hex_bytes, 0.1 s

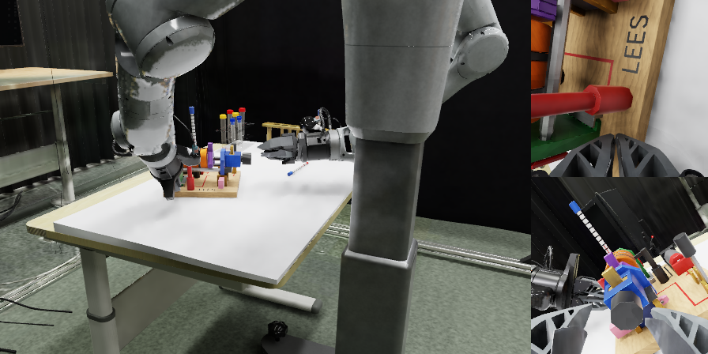R -3 297 1048, -100 7 -3, 2 62 79, 45. L -210 363 991, 7 73 69, 17 67 -72, 0. Camera 389, 0 32 95, 100 0 0

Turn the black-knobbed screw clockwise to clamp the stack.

8057FD7EC8008008006D2800800800800800800FFF
